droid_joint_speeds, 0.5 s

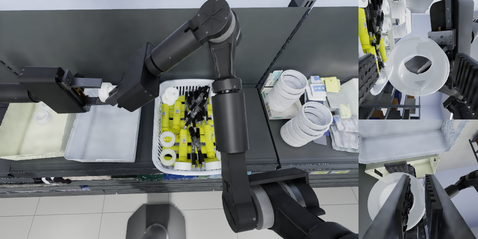R joints -61 96 85 -89 52 109 124, 492 -26 205, -11 77 -63, -98 0 18, 12. L joints -105 -99 110 -91 -79 71 -21, 510 5 204, 0 -100 -1, 1 -1 100, 64. Camera 256 -177 554, 45 -3 -89, -3 -100 2

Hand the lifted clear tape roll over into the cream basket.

[0.00, 0.00, 0.00, 0.00, 0.00, 0.00, 0.00, 1.00, -0.01, 0.08, 0.10, 0.01, -0.09, -0.12, 0.00, 0.50]
